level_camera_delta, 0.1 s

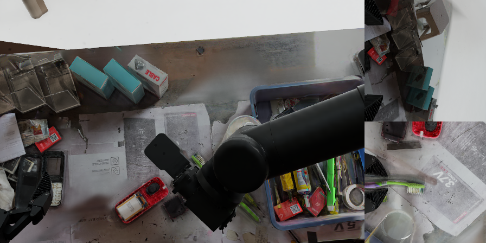R 68 891 54, 14 98 15, 67 -21 71, 18. L -290 765 80, 17 56 81, 98 -3 -19, 105. Camera 916, 0 98 20, 100 0 0

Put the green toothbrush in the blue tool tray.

R503508502500500500499
